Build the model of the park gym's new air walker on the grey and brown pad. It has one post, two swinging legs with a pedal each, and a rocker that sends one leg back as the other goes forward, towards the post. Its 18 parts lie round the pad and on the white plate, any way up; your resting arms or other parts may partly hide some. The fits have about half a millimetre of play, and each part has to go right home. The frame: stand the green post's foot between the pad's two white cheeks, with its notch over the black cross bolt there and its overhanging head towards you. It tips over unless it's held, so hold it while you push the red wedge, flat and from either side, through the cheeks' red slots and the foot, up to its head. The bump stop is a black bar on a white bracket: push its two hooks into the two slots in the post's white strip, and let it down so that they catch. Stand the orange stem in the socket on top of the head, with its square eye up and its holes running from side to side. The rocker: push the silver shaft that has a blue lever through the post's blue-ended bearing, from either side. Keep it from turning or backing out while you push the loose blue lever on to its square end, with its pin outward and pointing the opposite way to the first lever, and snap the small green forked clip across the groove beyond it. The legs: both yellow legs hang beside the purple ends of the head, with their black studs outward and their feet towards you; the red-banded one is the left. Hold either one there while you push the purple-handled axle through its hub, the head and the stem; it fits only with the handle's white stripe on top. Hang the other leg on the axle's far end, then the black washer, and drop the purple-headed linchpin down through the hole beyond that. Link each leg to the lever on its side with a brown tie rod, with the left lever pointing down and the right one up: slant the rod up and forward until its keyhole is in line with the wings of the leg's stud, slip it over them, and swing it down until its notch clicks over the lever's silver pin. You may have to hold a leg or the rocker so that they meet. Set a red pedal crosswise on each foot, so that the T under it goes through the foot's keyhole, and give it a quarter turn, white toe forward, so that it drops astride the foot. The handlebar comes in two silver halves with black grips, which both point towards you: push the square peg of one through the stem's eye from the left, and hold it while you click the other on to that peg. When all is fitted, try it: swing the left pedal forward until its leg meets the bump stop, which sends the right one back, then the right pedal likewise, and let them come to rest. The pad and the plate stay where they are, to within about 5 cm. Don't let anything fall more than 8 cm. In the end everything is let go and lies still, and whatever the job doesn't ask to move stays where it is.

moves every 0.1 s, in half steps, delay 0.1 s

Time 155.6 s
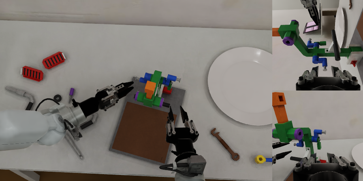C565 R534731344485530594599510513032e620689225 L501737365587500549500600499038e407656298

R566474470496464498500
R568472467496464498500
R570472465496464498500
R570472465496464496500
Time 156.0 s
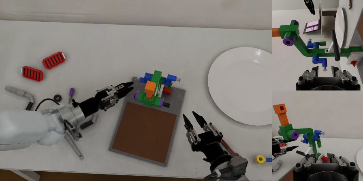C565 R543727337459532585591514539032e637662220 L501737364587500549500600499038e407656298

R566476470498468496500
R553482482500480496500
R543484487498486496500
R531482486498484498500
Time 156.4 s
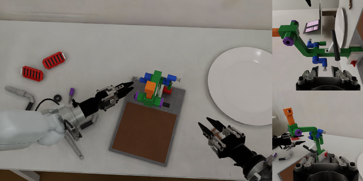C565 R551723330442534574581516556032e643641216 L501737364587500549500600499038e407656298

R531482490500486498500
R528486492500490500500
R522488495500492500500
R518488497502492500500
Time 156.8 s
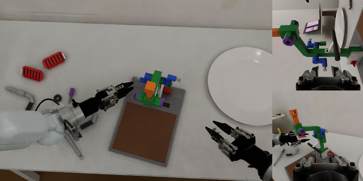C565 R555721326435535567575518564032e643633215 L501737364587500549500600499038e407656298

R516488497502494500500
R516490497500494500500
R514490497500494500500
R514490501
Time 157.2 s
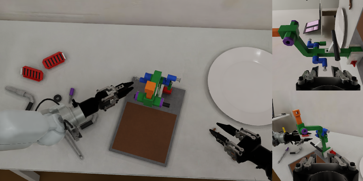C565 R558719324431535564572518567032e643630215 L501737364587500549500600499038e407656298

R508494501
R502494504
R500496502
R500496502
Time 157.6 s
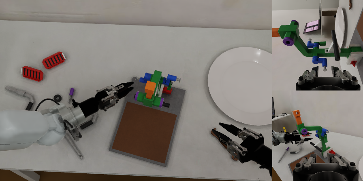C565 R559718324431535563571518568032e643629215 L501737364587500549500600499038e407656297

R500496502
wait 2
Le481514483
Le464530464
Le457540455
Le461544450
Le460548444
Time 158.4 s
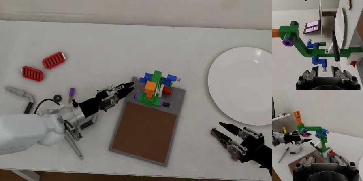C565 R559718324431535563571518568032e643628215 L502737364587500549500600499038e402661292

L494502504e460554437
L490502505e461558430
L486500507e465560428
L485502509e471562424
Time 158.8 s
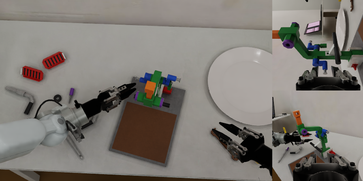C565 R559718324431535563571518568032e643628215 L503737363587499549502600499038e397669284

L486502507e477568419
L486504507e482574413
L482504507e490578408
L482504507e498582406
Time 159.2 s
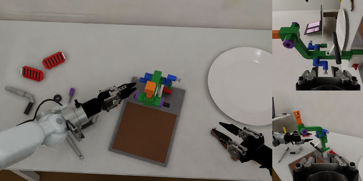C565 R559718324431535563571518568032e643628215 L503736364588499548502600499038e395677276

L478506507502496504500e506584403
L476508508502496506500e514586401
L471510510500496506500e521586398
L465512512501494508500e529586398
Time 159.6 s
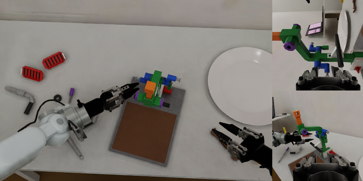C565 R559718324431535563571518568032e643628215 L506735363588497547503600499038e396686267

L459516513501494508500e537586397
L455520513501492510500e534572410
L449524513501492510500
L445526512499492510500
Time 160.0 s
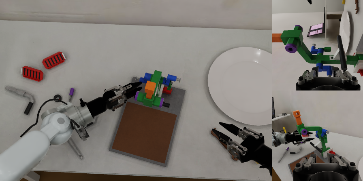C565 R559718324431535563571518568032e643628215 L508734363588496547505600500038e401695258

L451526509499494512500e507524455
L454526509501494512500e507524457
L456522509501494510500
L452526509499494512500
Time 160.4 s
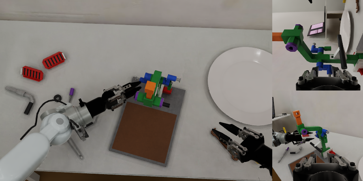C565 R559718324431535563571518568032e643628215 L507734363588495547505600500038e402698255

L452528509499494512500
L464514508501494508500
L479506509
L486502507
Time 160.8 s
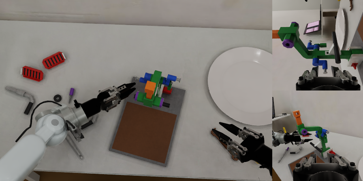C565 R559718324431535563571518568032e643628215 L502737364587500549501600499038e402699253

L492502503
L496504500
hold
hold
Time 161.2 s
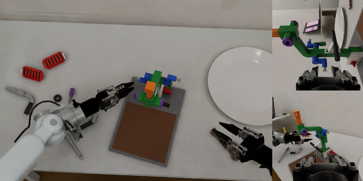C565 R559718324431535563571518568032e643628215 L501737364587500550500600499038e401699252

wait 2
L490504499500498506500
L482510495499494514500
L469516490498490524500
L467516484498490528500
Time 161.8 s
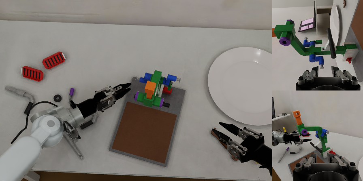C565 R559718324431535563571518568032e643628215 L498740364585508553491600498038e398697250

L463514480498488532500
L461514481496486532500
L464512476496488532500
L464512478496488532500
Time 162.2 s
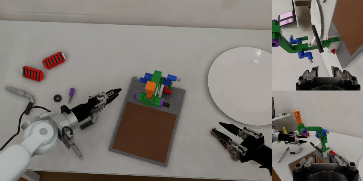C565 R559718324431535563571518568032e643628215 L489745361574530560468594493038e390692244

L464512478496488532500
L464512476496486532500
L462512476496486534500
L466512472496488532500
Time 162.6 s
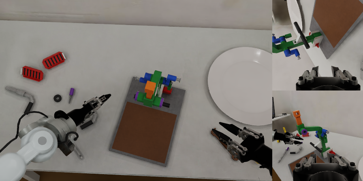C565 R559718324431535563571518568032e643628215 L479749358557549566446583486038e385688240

L464510474496486532500
L462512472494486532500
L464510472494486532500
L460508475496484532500
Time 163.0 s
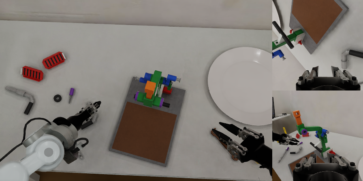C565 R559718324431535563571518568032e643628215 L470752352535563569429566476038e383686240

L464506474496484530500
L468508472494484530500
L466506472494484530500
L466506472494484530500
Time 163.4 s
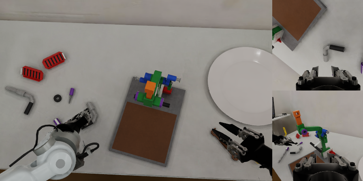C565 R559718324431535563571518568032e643628215 L460754347509572569419546463038e385688241

L464506472494484530500
L466504472494484530500
L468504472496484528500
L474504478496486524500
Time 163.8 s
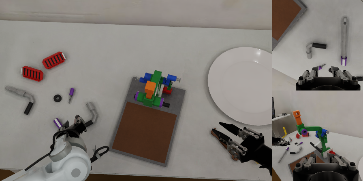C565 R559718324431535563571518568032e643628215 L451755341483574566416525451038e390692244

L479506481495488520500
L483502487497490516500
L487502489497492512500
L489502491497494510500
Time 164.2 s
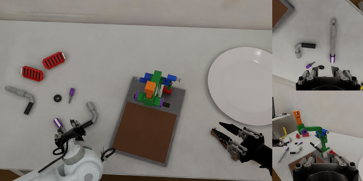C565 R559718324431535563571518568032e643628215 L446756337468572562418512444038e395696246

L489502493497496510500e525524484
L489502493497496510500e548550443
L491504487495492510500
L489504483495488508500
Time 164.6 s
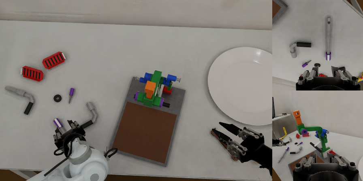C565 R559718324431535563571518568032e643628215 L444755336460569560419504441038e402702240

L493506484496490504500
L493506492e534518468
L498504498e515508485
L500504498
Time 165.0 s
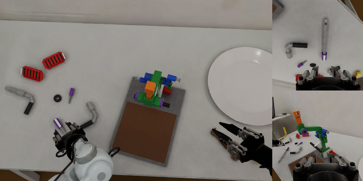C565 R559718324431535563571518568032e643628215 L442755334455569557422500437038e413710229

L502502500
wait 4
L496516506
L491530513498502500500
L483542517498502500496e521510485
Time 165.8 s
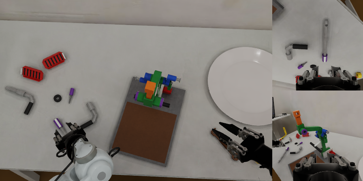C565 R559718324431535563571518568032e643628215 L443757335456570556422500438038e414710229

L481542519e529512480
L484544507496498502500
L483532509
L487520513
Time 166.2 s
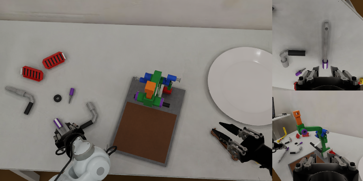C565 R559718324431535563571518568032e643628215 L440765338456570556421499439034e418712226

L487514513e523508486
L489512511e529510482
L494512500
L492508503
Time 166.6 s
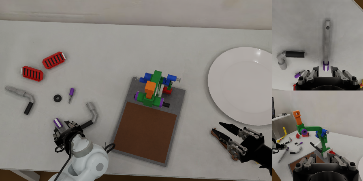C565 R559718324431535563571518568032e643628215 L438768340455570556421499439034e421713225

L492508507
L491510509e514504493
L491508509e516504493
L494508502
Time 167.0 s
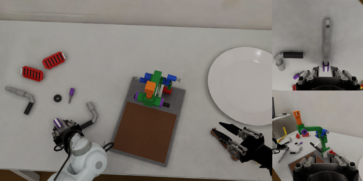C565 R559718324431535563571518568032e643628215 L437770342455570556421499439034e422714225

L494504500
hold
hold
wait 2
L500500500500500500466
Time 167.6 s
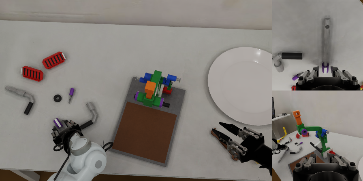C565 R559718324431535563571518568032e643628215 L437771342455570556421498438034e423714225

L500500500500500500466
L500500500500500500478
L500500500500500500483
L500500500500500500483
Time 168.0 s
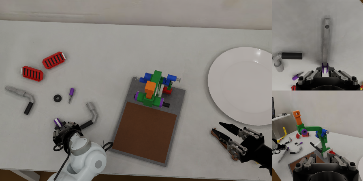C565 R559718324431535563571518568032e643628215 L437770342455570556421498438018e423714225

L500500500500500500483
L500488500
L500476500
L500458500
L500448500
L500452502e513504489
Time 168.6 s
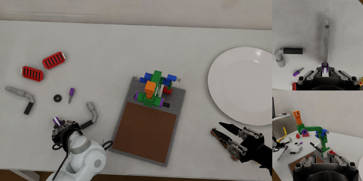C565 R559718324431535563571518568032e643628215 L437765342455570555421498438018e423714225

L500462502e517506487
L502480500
L498490500
hold
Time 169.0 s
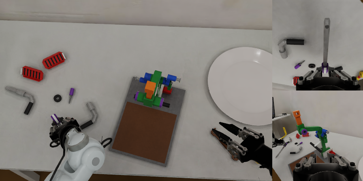C565 R559718324431535563571518568032e643628215 L437759342455570556421498439018e425714223

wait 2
L520498499500508500490
L538500496500516500490
L559502490500526500490
L569502487500530500490
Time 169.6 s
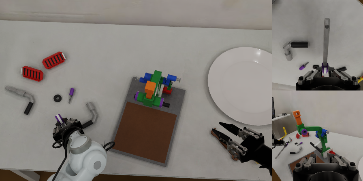C565 R559718324431535563571518568032e643628215 L442759341460570559417499445018e424714222

L557500490500524500490e495498480
L557500490500524500490e495498482
L567502488500528500490
L561502488500526500490
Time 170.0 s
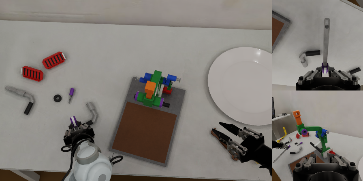C565 R559718324431535563571518568032e643628215 L454760339471570565408498461018e422713219

L561500488500526500490
L567500488500530500490
L561500488500526500490
L559500488500526500490
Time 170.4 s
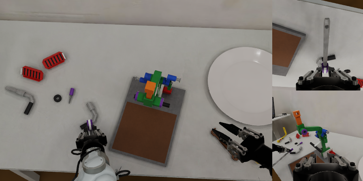C565 R559718324431535563571518568032e643628215 L467760337484570570402498480018e418712219

L569500487502530500490
L559500488502526500490
L559500486500526500490
L567498488500530500490
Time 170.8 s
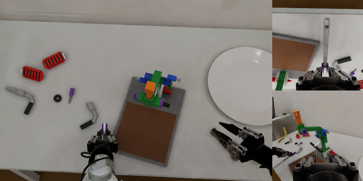C565 R559718324431535563571518568032e643628215 L480761334498570571400499499018e414710221

L559498490500526500490e476490532
L559498488500526500490e476490538
L567496488502530500490
L561498486500526500490
